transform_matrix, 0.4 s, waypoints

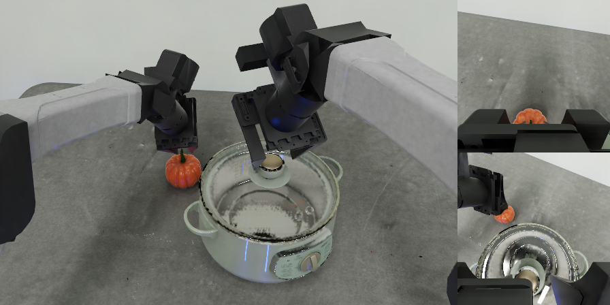R 406 -99 192, 49 23 -84, 43 -90 0, 67. L 539 83 80, 64 -3 -77, 7 -99 10, 30. Camera -33 -61 601, 74 6 -67, 8 -100 0
right matrix: 0.761 0.432 0.485 0.406 0.364 -0.902 0.231 -0.099 0.538 0.001 -0.843 0.192; gripper: 0.067
left matrix: 0.762 0.075 0.643 0.539 0.120 -0.992 -0.027 0.083 0.636 0.098 -0.765 0.080; gripper: 0.030

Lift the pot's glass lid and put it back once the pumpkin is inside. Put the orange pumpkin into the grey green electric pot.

right matrix: 0.762 0.443 0.472 0.400 0.378 -0.897 0.230 -0.096 0.525 0.003 -0.851 0.183; gripper: 0.068
left matrix: 0.770 0.078 0.633 0.538 0.120 -0.993 -0.024 0.085 0.627 0.094 -0.774 0.072
